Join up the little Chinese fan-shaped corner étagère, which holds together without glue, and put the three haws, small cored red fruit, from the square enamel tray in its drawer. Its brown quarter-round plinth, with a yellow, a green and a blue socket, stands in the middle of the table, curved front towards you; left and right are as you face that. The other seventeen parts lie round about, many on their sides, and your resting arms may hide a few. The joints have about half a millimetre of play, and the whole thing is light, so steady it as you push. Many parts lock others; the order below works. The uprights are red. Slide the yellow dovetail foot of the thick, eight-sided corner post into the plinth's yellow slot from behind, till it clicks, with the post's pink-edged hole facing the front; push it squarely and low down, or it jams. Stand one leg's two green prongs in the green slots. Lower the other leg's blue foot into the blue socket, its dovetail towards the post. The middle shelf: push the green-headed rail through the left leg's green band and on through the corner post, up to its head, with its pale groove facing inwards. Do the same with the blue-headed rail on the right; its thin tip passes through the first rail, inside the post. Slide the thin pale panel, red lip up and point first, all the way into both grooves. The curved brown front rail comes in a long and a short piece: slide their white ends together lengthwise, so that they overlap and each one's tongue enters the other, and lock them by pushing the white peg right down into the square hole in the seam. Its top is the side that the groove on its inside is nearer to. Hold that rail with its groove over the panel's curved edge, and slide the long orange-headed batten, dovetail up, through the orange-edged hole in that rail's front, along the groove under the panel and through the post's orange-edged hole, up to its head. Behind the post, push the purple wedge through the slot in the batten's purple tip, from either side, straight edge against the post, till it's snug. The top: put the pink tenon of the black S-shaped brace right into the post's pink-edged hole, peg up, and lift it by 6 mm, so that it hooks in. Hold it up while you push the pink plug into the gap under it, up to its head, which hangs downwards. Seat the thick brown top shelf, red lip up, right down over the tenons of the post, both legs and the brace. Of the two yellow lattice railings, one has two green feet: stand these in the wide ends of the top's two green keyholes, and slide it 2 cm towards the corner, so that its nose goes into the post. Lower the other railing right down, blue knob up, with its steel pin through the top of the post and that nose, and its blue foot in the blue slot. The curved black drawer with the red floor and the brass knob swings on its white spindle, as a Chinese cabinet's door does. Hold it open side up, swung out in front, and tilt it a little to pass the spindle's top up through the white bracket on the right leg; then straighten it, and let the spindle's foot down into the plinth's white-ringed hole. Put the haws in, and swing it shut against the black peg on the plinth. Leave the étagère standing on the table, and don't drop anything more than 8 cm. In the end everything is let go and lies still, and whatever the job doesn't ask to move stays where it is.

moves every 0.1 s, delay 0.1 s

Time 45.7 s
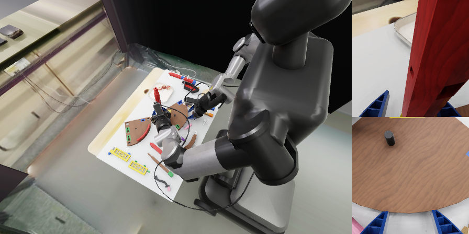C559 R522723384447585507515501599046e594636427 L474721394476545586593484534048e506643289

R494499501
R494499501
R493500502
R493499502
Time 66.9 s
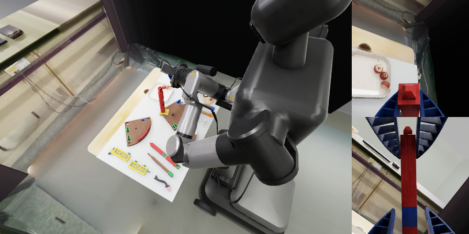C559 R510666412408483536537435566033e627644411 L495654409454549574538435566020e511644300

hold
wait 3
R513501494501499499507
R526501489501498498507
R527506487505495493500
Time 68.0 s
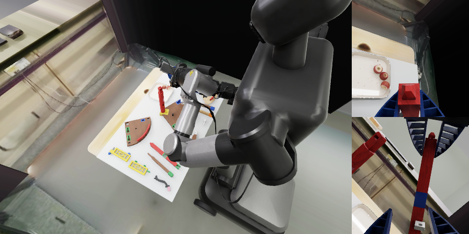C559 R520671406402495522517422560040e635635417 L493655411455550574541438567020e507641301

R495515501511491488500e503487513 L476505517491507512490
R495517504511490488500 L486508514490508513490
R494518505512490488500 L494509512491508513490e488482511
R493517507512490489500 L505514507490508513490e492486510
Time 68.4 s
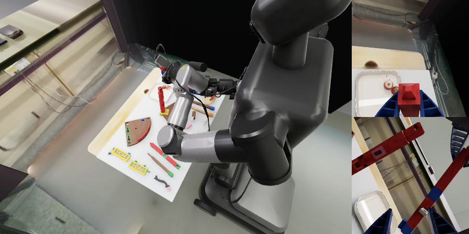C559 R519679406401512508493412547040e636629423 L486657417454551573557454568020e502635304

R493518507511490488500 L511515504490508514490
R493519510512491488500 L521516499490509513490
R493518511512491489500 L527517496490509513490
R494518512510491489500 L530516492491508512490
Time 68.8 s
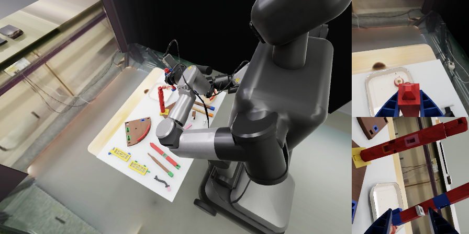C559 R517688408405530497471409529040e633624429 L492664418453552571572476565020e501632308

R496518513510492490500 L532515490492507511490
R496512511508494493500e492495508 L526511491494506508490
R497517512508493491500 L524510490495505507490e501497505
R497522517510491489500 L523510487495504507490e501497506
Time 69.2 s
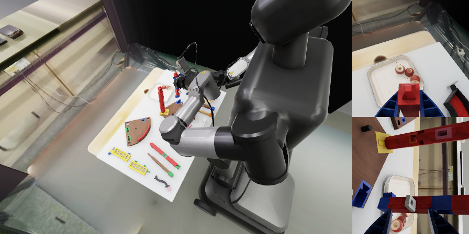C559 R516695412411544491455412514040e628621434 L503669414452553570580493560020e503633310

R496521519511491490500 L516509493497503505490
R497518516509493492500 L505509498
R498514512507494493500 L499508499
R498510509505496495500 L500507499
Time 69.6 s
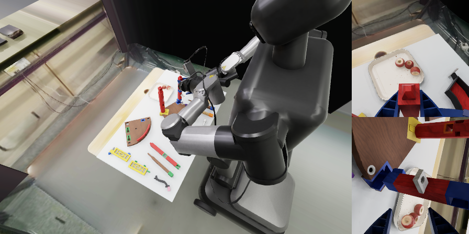C559 R516704417419557488442418497040e620617439 L508673411451553570582500557020e504633311

R498508507504497497500 L500503500
R499508506503498498500
R499508506502499498500
R498507504
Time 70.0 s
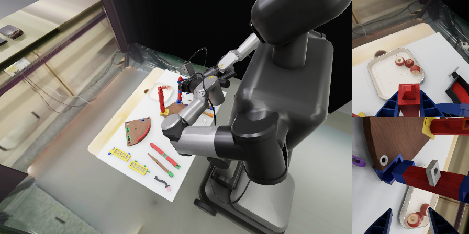C559 R516708420422562488439421491040e616615441 L508674411451553570582500557020e504633311

R498506502501499499500 Le496494502
R498505503502499499500 Le496494503
R498505503502498498500
R498505503 L498500499
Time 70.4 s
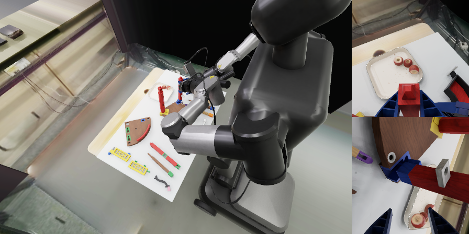C559 R516710421424564488437423489040e615616441 L509674412452553570582499557020e504632312

R498502502 L498501499
L498501499
L498500499
L498500499
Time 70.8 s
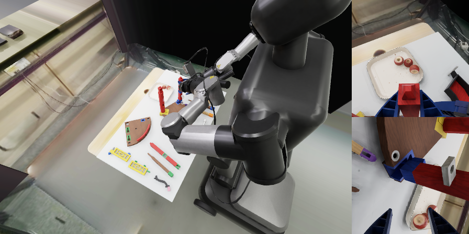C559 R515711422425565488437424487040e614615441 L509674412452553570582500557020e504632312

L498500499
L498500499
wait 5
L500501500
L499502500499500500490
L499504500
L500506500
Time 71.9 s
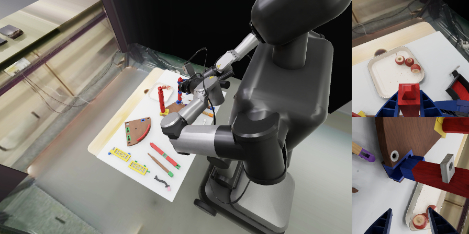C559 R515711422425565488437424488040e613616441 L508675411451553569582500557020e503632311

L501507500
L501505500
L501504500
L502504499
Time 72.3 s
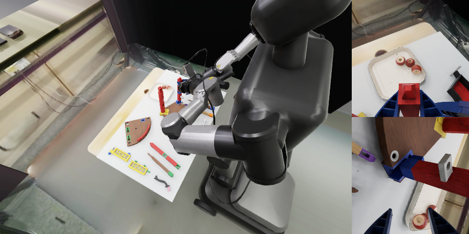C559 R515711422425565488437424488040e613616441 L508676412451553570582501557020e504632311

L502504499
L502504499
L502504499
L502504499
L501504499
L501504499
L501504499
L501504499
L502504499
L502504499
L501504499
L501504498
L501504498
L502499499
L503494499501500499490
L503495499
L500496500
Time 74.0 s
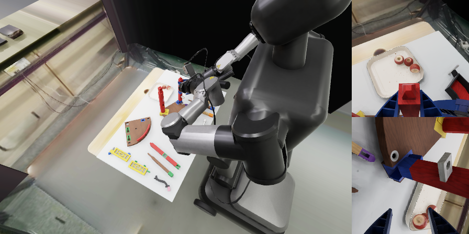C559 R515711422425565488437424488040e613616441 L509675411452553570582500557020e504632311

L498498500
L498499500
L498499500
L499498501
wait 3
L499500501
L500501501
L500504501
L501506500
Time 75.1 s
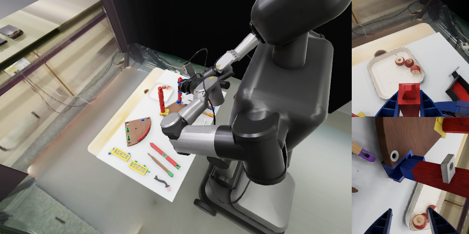C559 R515711422425565488437424488040e613616441 L508675411451552570582499557020e504632311

L501507500
L501504500
L501502500
hold
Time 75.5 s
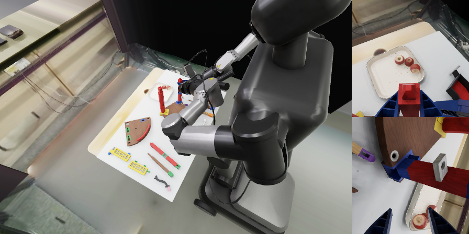C559 R515711422425565488437424488040e613616441 L508677411451552570582499557020e504633311

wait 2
L501504500
L500507500
L500508500
L500506500
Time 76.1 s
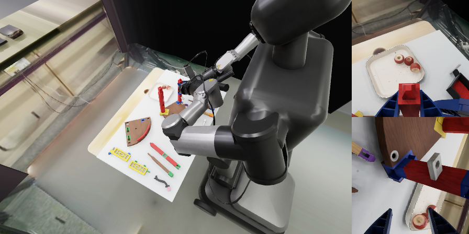C559 R515711422425565488437424488040e613616441 L508678411451552570582499557020e504634311

L500505500
L500505500
L500506500
L501503500
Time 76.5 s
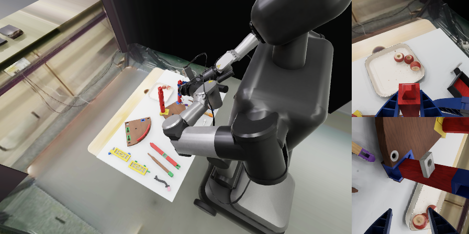C559 R515711422425565488437424488040e613616441 L508681411451552570582499557020e505634310

L501501500
hold
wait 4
R501500499496501497514 L500501499499500500514
R502500499492501494514 L500501499499500500514
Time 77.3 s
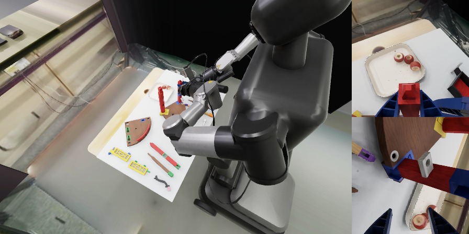C559 R515711421425565487436424489043e613615442 L508681412451552570582499557020e505635310

R504500497490501492508 L508493489500500500511
R507500495488502490500 L514484479
R506500495491501492500 L512486481
R508499493491500492500 L506489487499505501522
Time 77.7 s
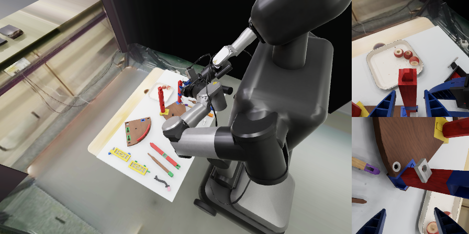C559 R517711419432571479427431502054e608610444 L512678406452553570582499557032e504635308

R513501488487501490500 L503489489499509501522
R516501486486502489500 L501489482499514501512
R517501483485502488500 L501489474499518501500
R517502482486502488500 L498494467498518501500
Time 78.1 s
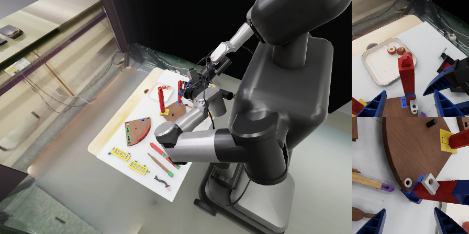C559 R522712413442574466419444517054e604605446 L515674400464554576590500543053e497631300

R516502483487502489500 L497498465498517501500
R511502488491501493500 L496500475499510501500
R509502488492500494500 L495502475499509501500
R511503485490501492500 L497504470499513500500
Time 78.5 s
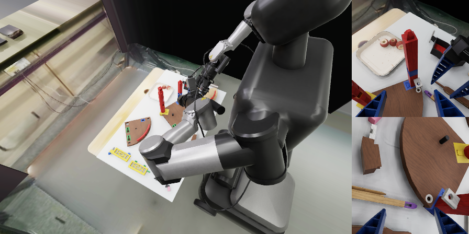C559 R527712407451575454413459527054e601603446 L515674388480556581597501523053e489621282

R511503485490501492500 L493507467498511501500
R509504486490501492500 L493507469499511501500
R508505485490502492500 L495509468499512501500
R508505485490502492500 L491512465498511502500
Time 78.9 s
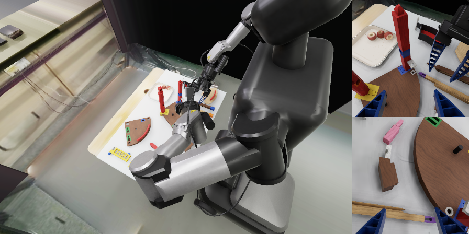C559 R531713401459572444409474533054e598605446 L515677375496557582600500505053e487612267

R507506485490501492500 L492513466499511501500
R505507487490501492500 L492514466499510501500
R503507487490501492500 L492515466498510501500
R502507490492501493500 L493516467498511501500
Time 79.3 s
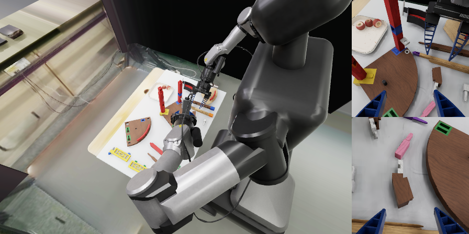C559 R533715394466568435408490538054e594609444 L514683362509558581599501488053e489605254

R501506493493501495500e496515493 L491517468499511501500
R500505494494501495500e497515493 L491517469499510501500
R500504497496501497500 L492518469499510501500
R500501498 L493518469499512501500
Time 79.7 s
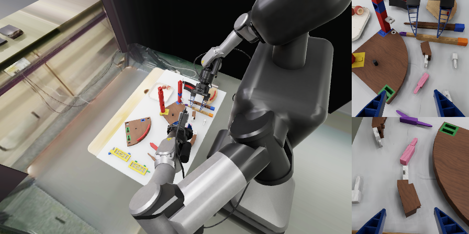C559 R533717391470564429408500540054e592614442 L512690348523559577596500471053e493603246

L492519470498511501500
L492520472498511501500
L494522472499513501500
L495520477499512501500
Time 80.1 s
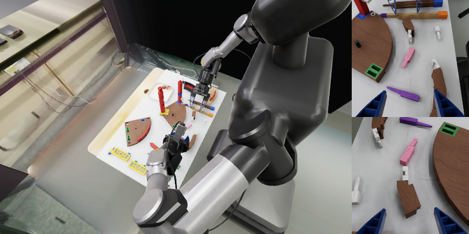C559 R533718391470563429408501540054e591615441 L511698336536561570589500454053e495605244

L496521479499513501500
L498521481499514501500
L497518486499511501500
L499516492499510501500
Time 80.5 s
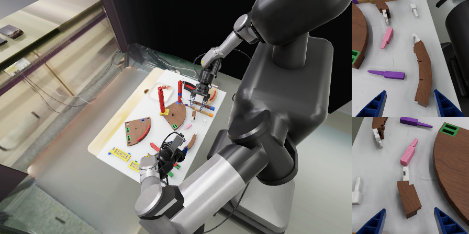C559 R534718391470563429408501540054e591615441 L511707327549562561579499439053e494611248

L500515495499510501500
L500512496500509501500
L499510497500507501500
L499507498499505501500
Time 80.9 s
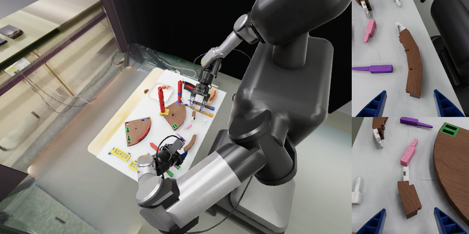C559 R534718391470563429408501540054e591615441 L512713324556563554570498429053e493615253

L499505501500505501500
L499505502500505501500
L499505502500505501500
L500504502500505501500
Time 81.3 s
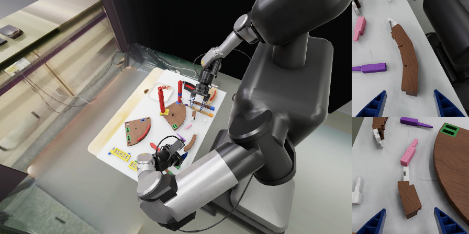C559 R534718391470563428408501540054e591615441 L512716323560563549565497424053e493618256

L500505502500504501500
L499503502500503501500
L498501502
L497499502
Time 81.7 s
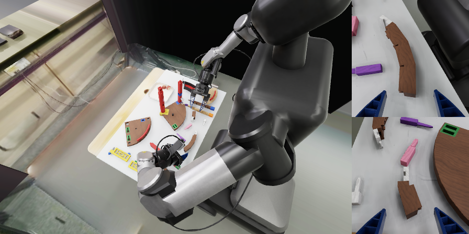C559 R534718391470563428408501540054e591615441 L513717324562564546562497422053e492619259

L498499501
L498499501
L497499501
L497499501
L497499501
L498499501
L498499501
L498499501
L498499501
L498499501
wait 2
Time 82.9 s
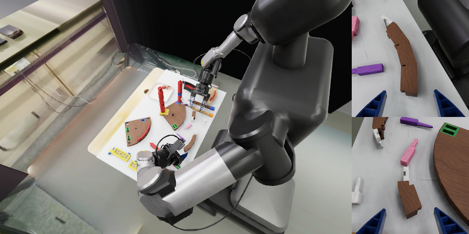C559 R534718391470563429408501540054e591615441 L513717324562564546562497421053e492619259

hold
R500500501500496500500 L500500501
R501500501500491500500 L500501502
R499501502501486501500 L500501502
R499501501501483500500
R498502502501486500500
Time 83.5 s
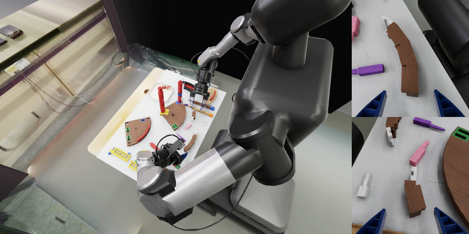C559 R535717391481563424403501525054e586616439 L513717324562564546561498421053e492619260

R497502502501488501500
R499502501501494500500
R498501501
hold
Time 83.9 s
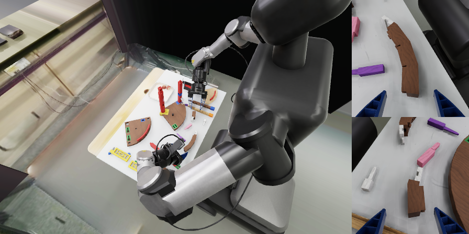C559 R534717391491563423401501513054e579618436 L513717324561564546561498421053e492620260

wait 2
R498506495500499500492 L505505503501499500493
R496510491500499500492 L508509506501499500493
R496511488 L511510506
R497509491 L509509505
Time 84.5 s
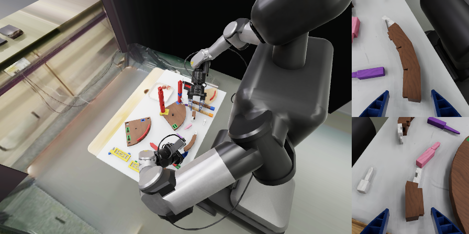C559 R533720389491563423401501512047e578620435 L514719326561564547562499422047e493621260

R498506495 L506506502
R498505496 L505505500
R498505496 L505505501
R498505495 L507505501
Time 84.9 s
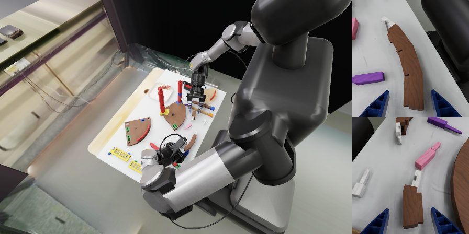C559 R532722387491563423401501512046e577622433 L516722328561564547562499422047e493623262

R498505495 L506505501
R497505495 L506505501
R497505495 L506505501
R499504497501500500460 L504503499500500499460
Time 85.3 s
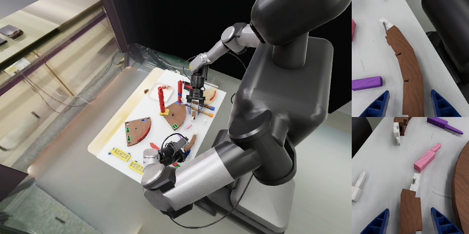C559 R531724385491563423401501512046e576623431 L518723329561564547562499422047e494624263

R500502499500500500460 L502502498499500499460
R501500499500500500468 L502500499499500500468
R500500500500500500480 L502500500500500500479
R499500500500500500480 L501500499500500500479
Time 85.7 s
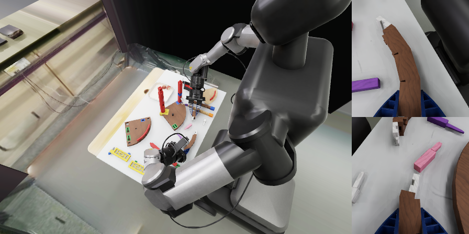C559 R531724385491563423401501512022e576624431 L519724329561564547562498422022e494625263

R499500500500500500480 L500500498500500500479
hold
hold
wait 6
R500489500 L501489500
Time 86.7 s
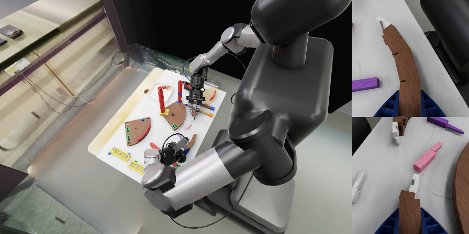C559 R531724385491563423401501512022e576623431 L519724329561564547562499422022e494624263

R500478500 L501478500
R502475497 L497472499500502500490
R504477492 L495471497500504500490
R507484479 L491478488501509500490
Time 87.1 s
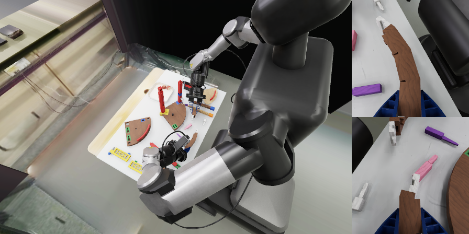C559 R531716383491563423401501512022e577617436 L519715328562563546561498421022e492619260

R508491470 L488485481501513501490
R509495473 L487493485500510501490
R508500474e505503501 L487506486500510501490
R507506470e504508498 L487519482500513501490
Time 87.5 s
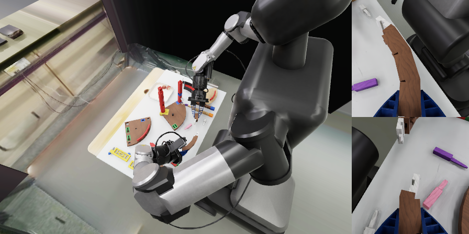C559 R533713373491563423401501512022e578614438 L515710322568563537548499412022e490615261

R506504471 L489519485500510500490
R505507472 L493519493500505500490
R503511474 L497519497
R505510473 L499517498500501500490
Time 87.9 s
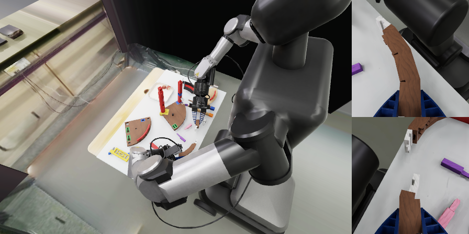C559 R535716362491564423401500512022e578617436 L511718316572564529537499407022e490622268

R504507484 L499510499
R502507489 L500506501
R500509490 L500505502
R500509490e502511494 L501505502
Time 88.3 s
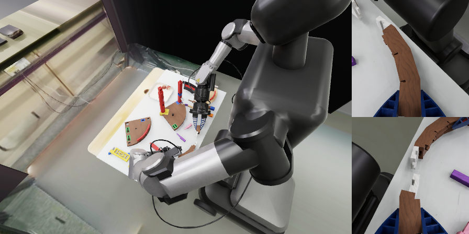C559 R535719355491563423401500512022e576620434 L511722316572564528537499407022e492626271

R500508492e503510495 L501504502
R499504494 L501502501
R499504496
R499505497
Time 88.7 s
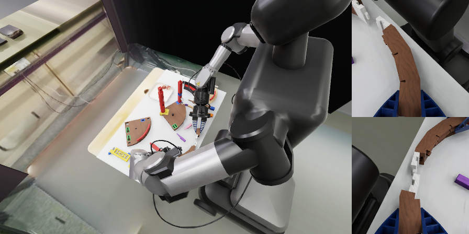C559 R535721352492563423401501512022e576624431 L511724316572564528537499407022e493627273

R498505497
R498505497
R498505496
R499504498
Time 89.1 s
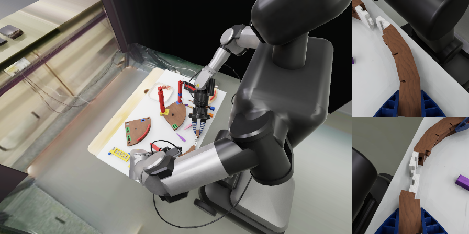C559 R534723351492563423401501512022e575625430 L511724316572564528537499407022e493627273

R500502500
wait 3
R500500499
R499500498
R497500494
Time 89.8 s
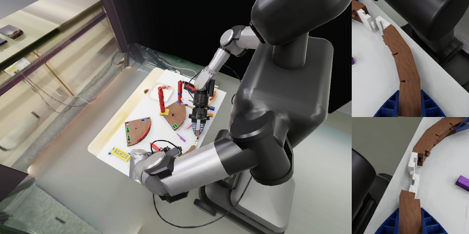C559 R534724350491563423401501512022e575626429 L511724316572563528537499407022e493627273

R496500491
R497500493
R498501495
R498501494
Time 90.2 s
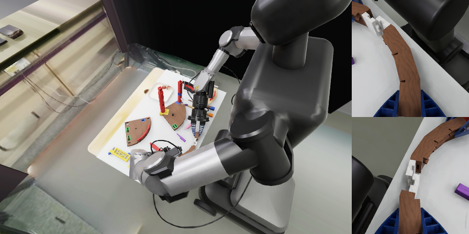C559 R533724347491563423401501512022e573626428 L511724316572563528537499407022e493627273

R497501493
R497501495
R498501496
R499501497
